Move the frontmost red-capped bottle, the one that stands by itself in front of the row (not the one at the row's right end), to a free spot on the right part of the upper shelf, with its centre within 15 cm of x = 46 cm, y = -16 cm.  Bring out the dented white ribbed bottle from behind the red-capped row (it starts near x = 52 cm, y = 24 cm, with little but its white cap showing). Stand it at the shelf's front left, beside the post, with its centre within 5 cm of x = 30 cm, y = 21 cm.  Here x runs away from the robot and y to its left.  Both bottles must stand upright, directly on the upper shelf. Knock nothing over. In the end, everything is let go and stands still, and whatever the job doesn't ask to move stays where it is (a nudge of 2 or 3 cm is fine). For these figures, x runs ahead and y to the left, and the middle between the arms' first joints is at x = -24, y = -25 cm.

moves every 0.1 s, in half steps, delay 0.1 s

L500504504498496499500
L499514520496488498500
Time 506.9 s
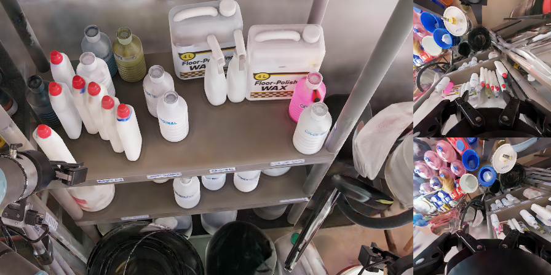C567 R584751303513587548403500526087 L427752348513587547403501525087

L494532542492472498500
L489554569488456496500
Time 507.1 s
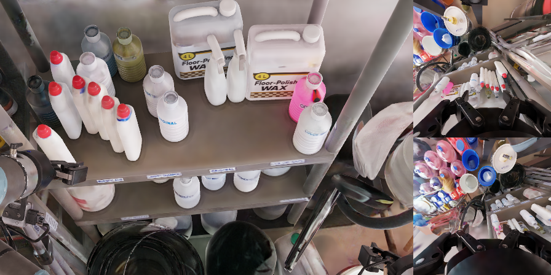C567 R584751303513587548403500526087 L427752348513587547403501524087

L480578594484438496500
L471602616480422494500
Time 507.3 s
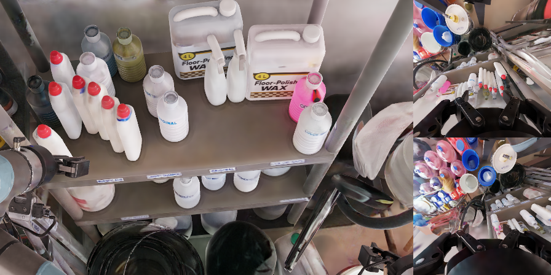C567 R584751303513587548403500526087 L426755352509588546401502516087

L459626630480408494500
L445648638480398494500
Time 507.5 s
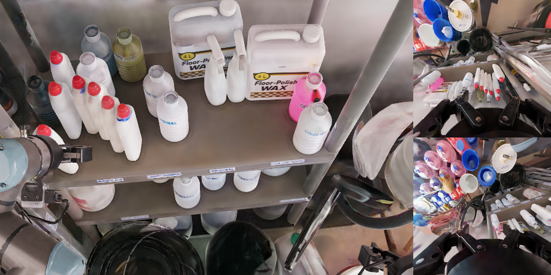C567 R584751303513587548403500526087 L425761359503590543400504500087

L431666640482390495500
L420680634486388497500
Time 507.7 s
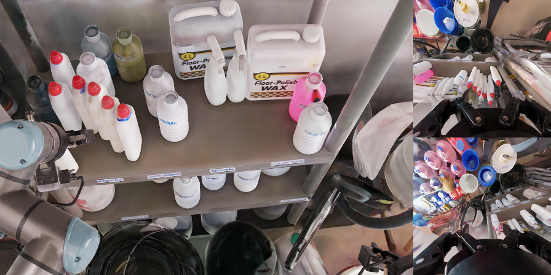C567 R584751303513587548403500526087 L422769367496592539402504479087

L411688623488388498500
L406688606490392502500
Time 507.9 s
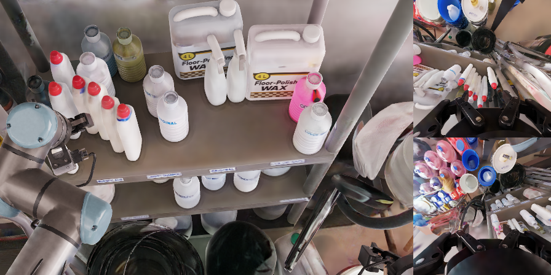C567 R584751303513587548403500526087 L418780375488593534410504457087

L405680590494400503500
L411664571495412504500
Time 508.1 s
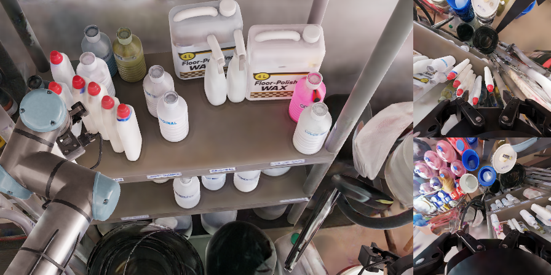C567 R584751303513587548403500526087 L412791382481594528422503438087

L422638554497428505500
L440602536498448504500
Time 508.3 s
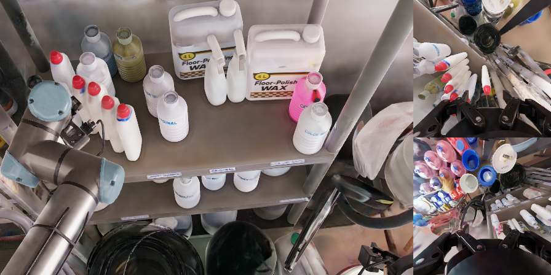C567 R584751303513587548403500526087 L407801386475594522435501424087

L461566523499466502500
L477538513499480502500
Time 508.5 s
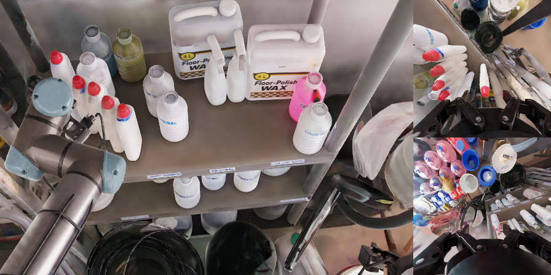C567 R584751303513587548403500526087 L403808389472594519445500416087

L489520508500490500500
L495508504
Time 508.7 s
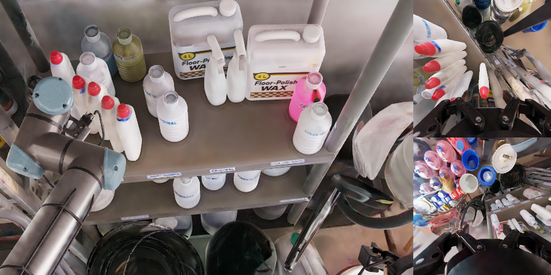C567 R584751303513587548403500526087 L401811390471594517449500414087

L498504504
hold
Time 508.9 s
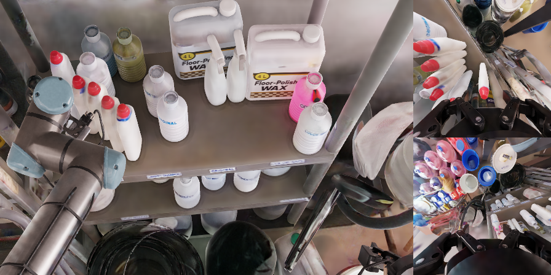C567 R584751303513587548403500526087 L401812390470594517450500413087

hold
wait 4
L497510501500500500478
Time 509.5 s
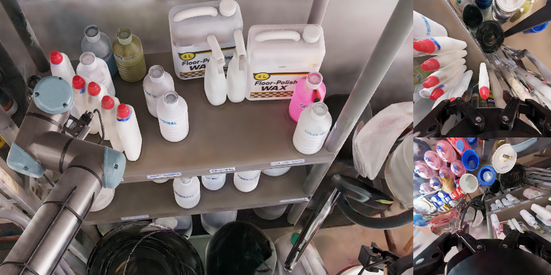C567 R584751303513587548403500526087 L401812390470594517451500413087

L494520503500498500478
L491530504500496500478
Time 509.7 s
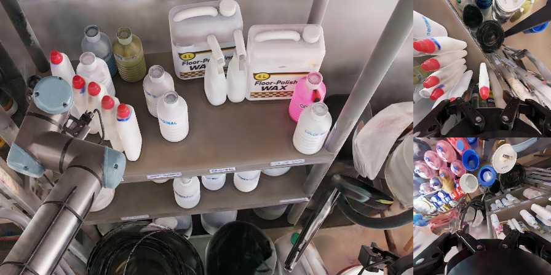C567 R584751303513587548403500526087 L401812390471594517451500413087

L486538504
L485542503499494502490
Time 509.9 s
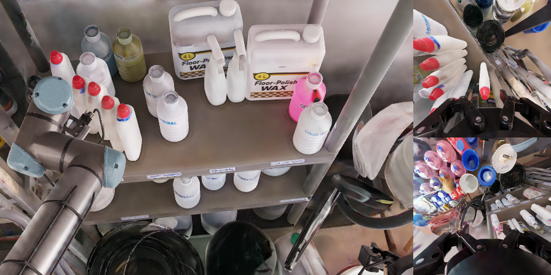C567 R584751303513587548403500526087 L400814391471594517451500413070

L484544505
L484546505
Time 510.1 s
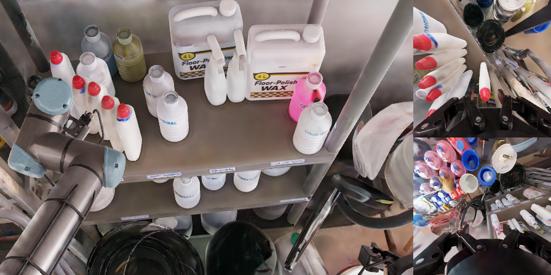C567 R584751303513587548403500526087 L399816391470594517452500412065

L484546505
L484546505
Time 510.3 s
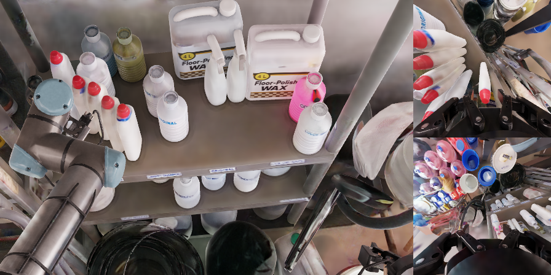C567 R584751303513587548403500526087 L399818392470594516453500412065

L485546503
L485546503
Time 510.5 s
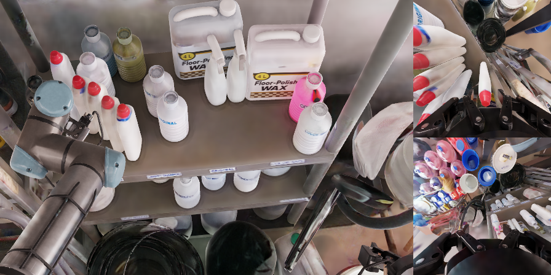C567 R584751303513587548403500526087 L398821392470594516453500412065

L485546503
L486544504
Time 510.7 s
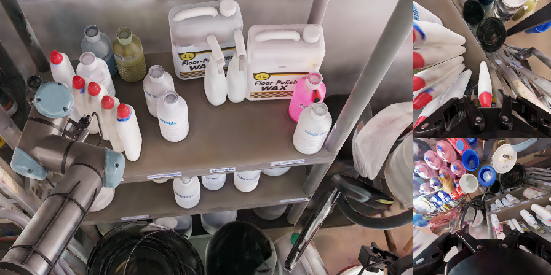C567 R584751303513587548403500526087 L397824393470594516453500411065

L486542504
L489534503
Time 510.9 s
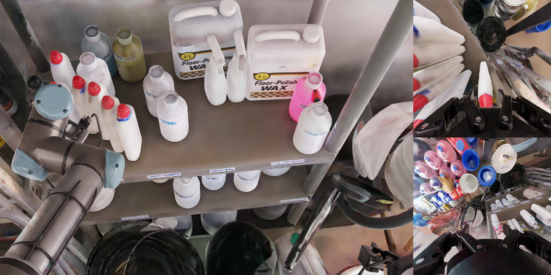C567 R584751303513587548403500526087 L396826393470594516453500411065

L490528502
L493520501500500500460
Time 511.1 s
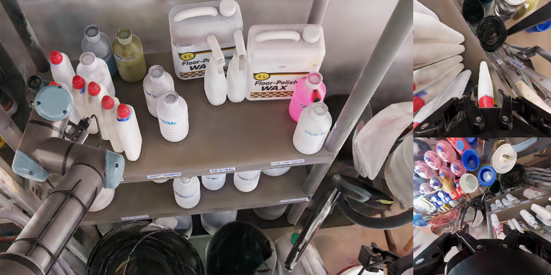C567 R584751303513587548403500526087 L395828393470594516453500411065

L496514500500500500460
L496510498500500500460
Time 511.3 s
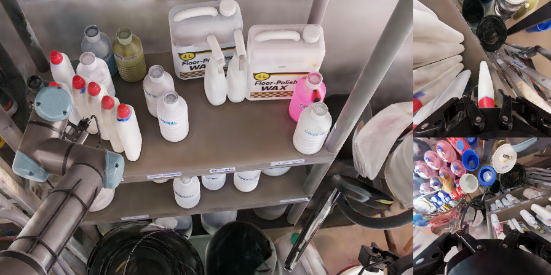C567 R584751303513587548403500526087 L395829394470594516454500411065

L497506496
L497506496500500500460
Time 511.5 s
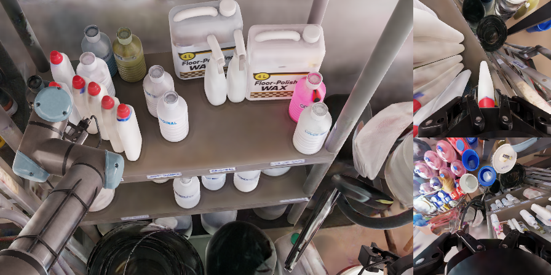C567 R584751303513587548403500526087 L395830394470594516454500411046

L499504497498500499461
L500492496498500499463
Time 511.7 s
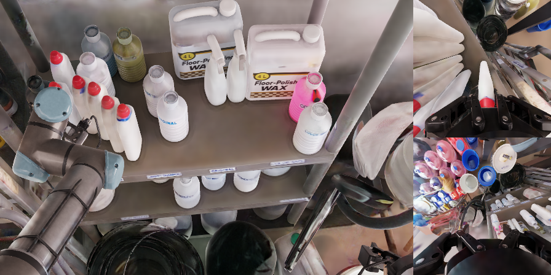C567 R584751303513587548403500526087 L395830394470594517454501411037

L502482496498500499463
L503450495498500499463
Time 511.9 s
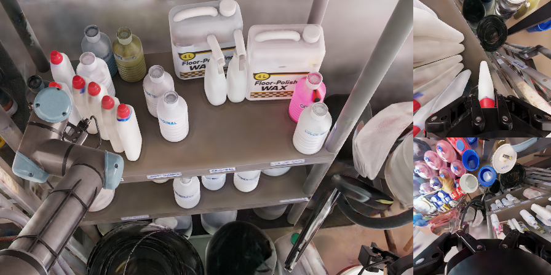C567 R584751303513587548403500526087 L395830394470594516454500411037

L506422497
L537400490502512501490
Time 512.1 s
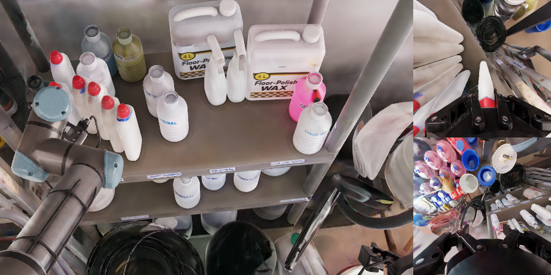C567 R584751303513587548403500526087 L395828393470594515454500411037

L568392479502522501490
L602392470502534501490
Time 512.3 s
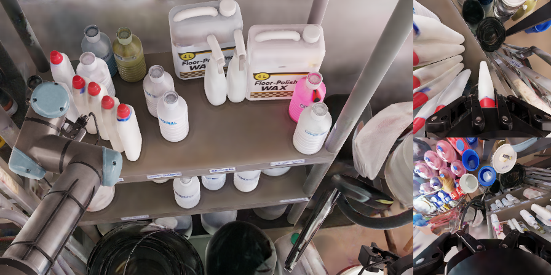C567 R584751303513587548403500526087 L396823393470594516453500412037

L625392464500540500490
L639394462500544500490
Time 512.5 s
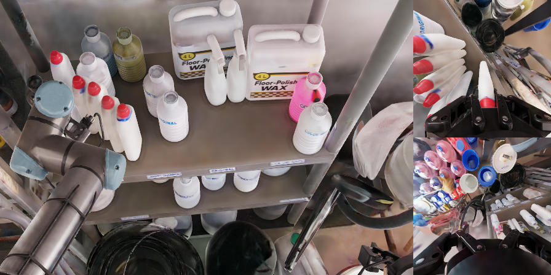C567 R584751303513587548403500526087 L401817391471594518447500415037

L647396460500548500490
L615420470500536500490
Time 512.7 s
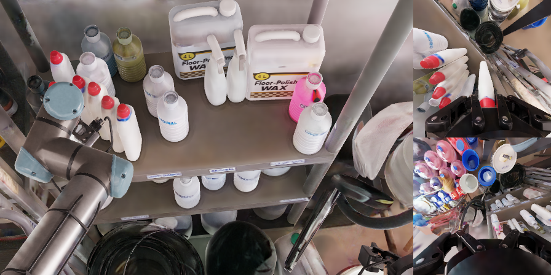C567 R584751303513587548403500526087 L410811389473594520440500420037

L617420471500538500490
L621420471500538500490
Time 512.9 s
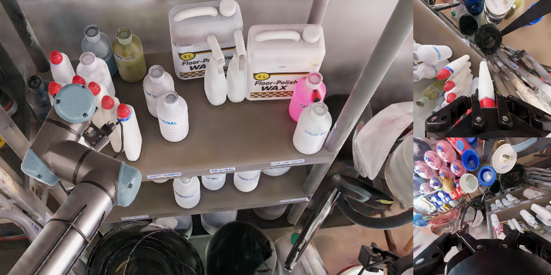C567 R584751303513587548403500526087 L418805387475594523433500426037

L634412469500542500490
L644404467500546500490
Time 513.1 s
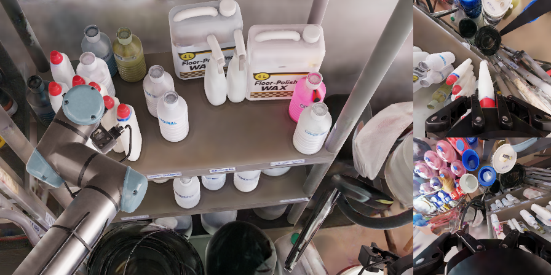C567 R584751303513587548403500526087 L424801385476594524427499431037

L651400466501548498490
L616422473501536498490
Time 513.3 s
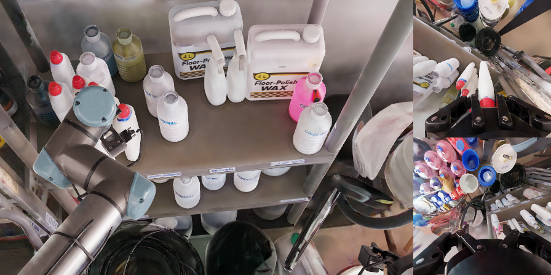C567 R584751303513587548403500526087 L433796383479594526421499438037

L619420472503536499490
L619420472502536501490
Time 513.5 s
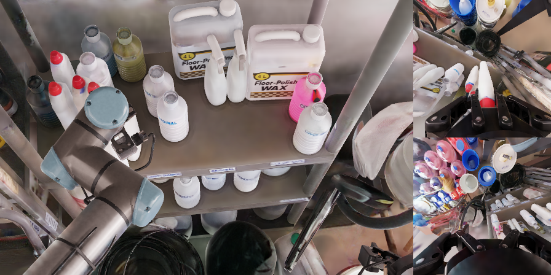C567 R584751303513587548403500526087 L441791382481594528416500446037

L629414470502540501490
L622418474500538500490
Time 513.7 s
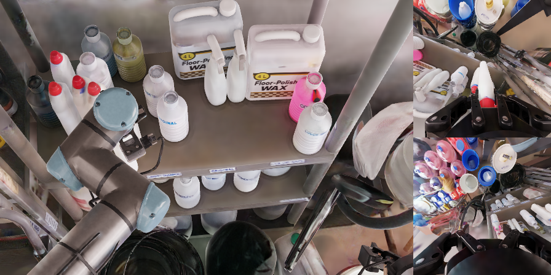C567 R584751303513587548403500526087 L448786380483594530412500452037

L611424474500536500490
L580444481500526500490
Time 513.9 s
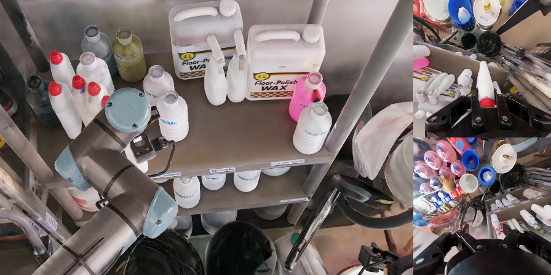C567 R584751303513587548403500526087 L455782378486594531409500459037

L552462487500516500490
L529478493500510500490
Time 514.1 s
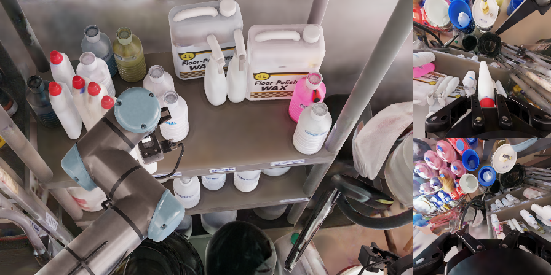C567 R584751303513587548403500526087 L461778377488594532406500465037

L515486497
L507492499
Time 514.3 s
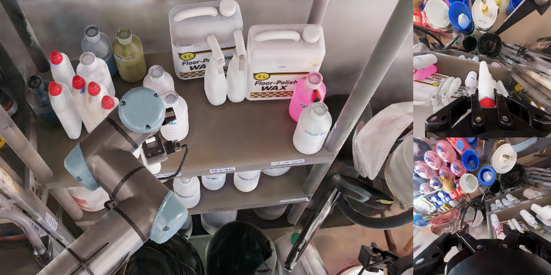C567 R584751303513587548403500526087 L463777377488594532406500467037

L503494499
L503496499
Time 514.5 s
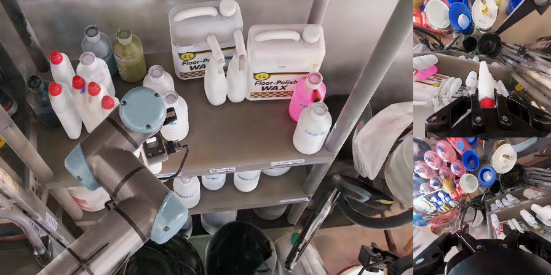C567 R584751303513587548403500526087 L463776377489594532405500468037

hold
hold
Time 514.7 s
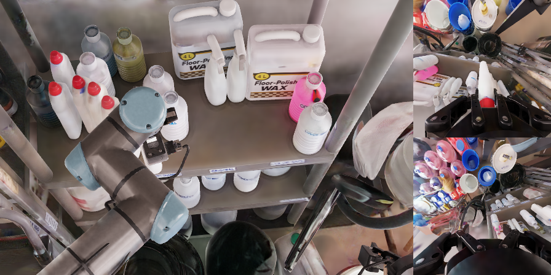C567 R584751303513587548403500526087 L464776377489594532405500468037

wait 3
L506508505500502500490
L528524524498512499490
L562552550498526499490
L597588578496542500490
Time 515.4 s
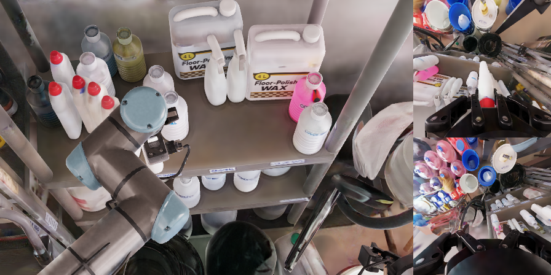C567 R584751303513587548403500526087 L465776377489594532405500470037

L629622604496558498490
L651656622496570498490
